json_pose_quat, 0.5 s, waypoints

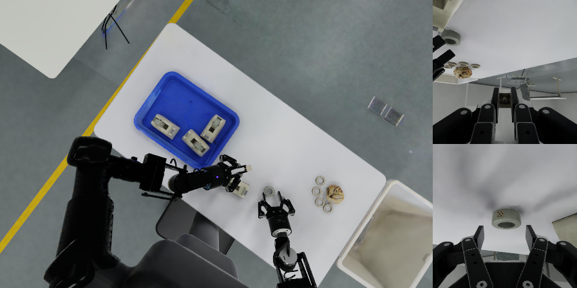R 288 -138 32, 55 44 -70, -63 78 0, 61. L 309 33 148, 58 -58 -57, 71 71 -1, 17. Camera 306 148 1003, 3 2 -100, 56 -83 0
{"right": {"position": [0.288, -0.138, 0.032], "rotation": [0.363, -0.309, 0.870, 0.127], "gripper": 0.061}, "left": {"position": [0.309, 0.033, 0.148], "rotation": [0.426, 0.337, 0.820, -0.179], "gripper": 0.017}}

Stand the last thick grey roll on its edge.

{"right": {"position": [0.293, -0.131, 0.018], "rotation": [0.363, -0.307, 0.870, 0.129], "gripper": 0.058}, "left": {"gripper": 0.011}}
